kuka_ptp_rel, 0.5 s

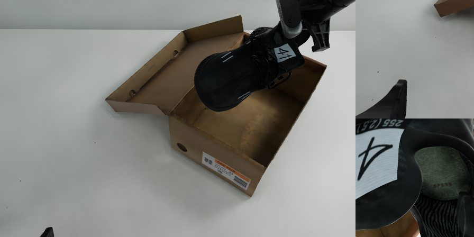R joints 8 116 -123 13 69 -98, 516 -181 244, 48 23 -85, 83 19 52, 8. L joints -15 -2 3 1 24 -5, 168 266 124, 90 -18 -41, -17 -98 5, 100. Camera 34 32 581, 61 -2 -79, 0 -100 2

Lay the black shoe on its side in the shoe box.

R: PTP_REL {A1 -1.02, A2 3.64, A3 -5.05, A4 0.78, A5 0.47, A6 -5.61}
R: GRIP(0.0)
